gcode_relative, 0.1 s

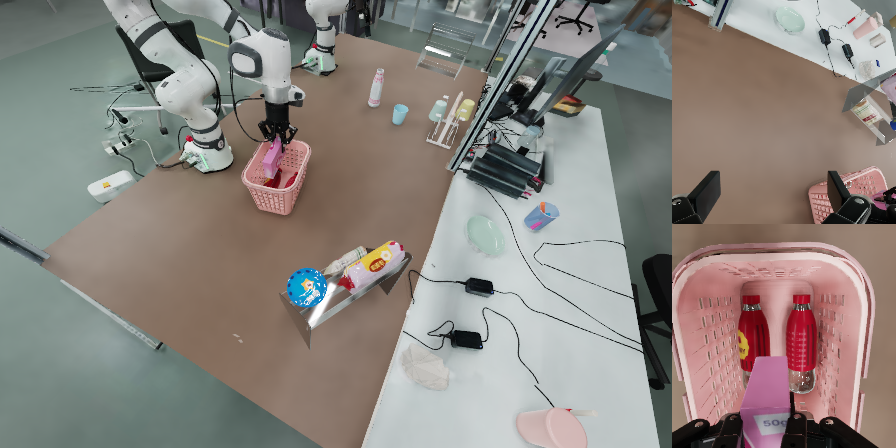R 348 -524 225, 4 -16 -99, 97 24 0, 28. L 431 10 458, 47 -50 -73, 1 -82 57, 88. Camera 838 -1155 884, -20 54 -82, 89 44 8

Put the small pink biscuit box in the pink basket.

T1 G91 G1 X0.0 Y0.0 Z-11.4 A0.0 B0.0 C0.0 S27.8
T2 G91 G1 X0.0 Y0.0 Z0.0 A0.0 B0.0 C0.0 S87.5
